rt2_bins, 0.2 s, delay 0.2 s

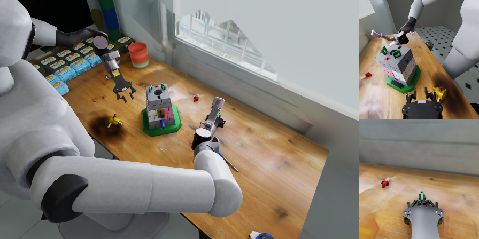R 609 -178 12, 88 24 -41, 26 -96 0, 6. L 341 156 110, -14 -76 -64, -98 18 1, 29. Camera 49 -447 735, 45 43 -78, 69 -73 0

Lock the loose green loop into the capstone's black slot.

0 127 140 151 124 108 145 255 128 128 128 128 128 128 150
